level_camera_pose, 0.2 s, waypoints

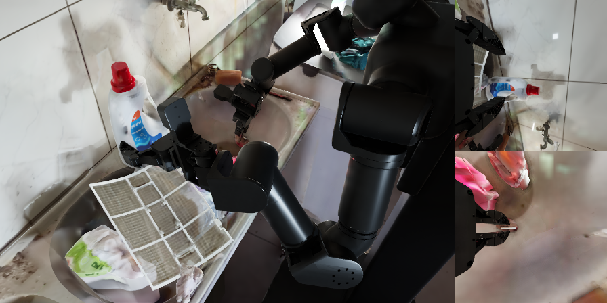R 56 984 1049, -5 95 29, 55 -22 81, 15. L -198 583 622, -68 26 69, 71 -1 70, 105. Camera 868, 0 72 69, 100 0 0
R514746512495595529555478581015 L450646406432526569571499570105

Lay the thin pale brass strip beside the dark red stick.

R514748513495596529555478581015
